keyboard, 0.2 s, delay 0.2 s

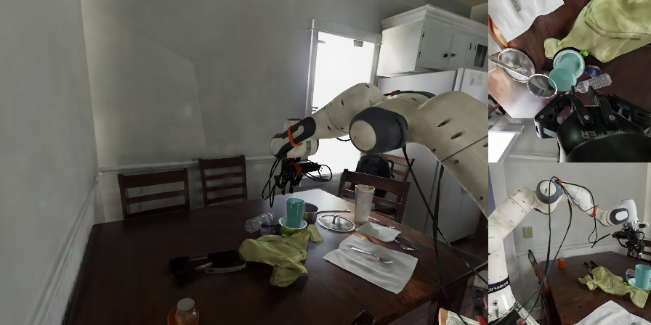R 211 364 1053, 2 98 22, -94 9 -32, 38. Camera 586, 1 21 98, 100 -3 0

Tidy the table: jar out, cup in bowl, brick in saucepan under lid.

> d6 f17 w2 k2
